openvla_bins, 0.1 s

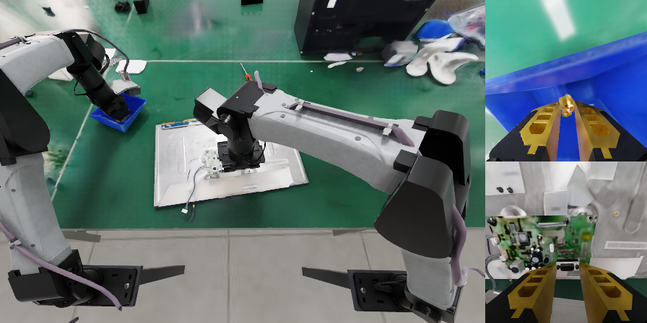R -7 10 533, -3 37 93, 99 -14 9, 30. L -401 -152 658, -1 43 90, 81 54 -24, 17. Camera 541, 0 -44 -90

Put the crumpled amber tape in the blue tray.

128 128 128 128 128 128 0 128 128 129 128 128 128 38
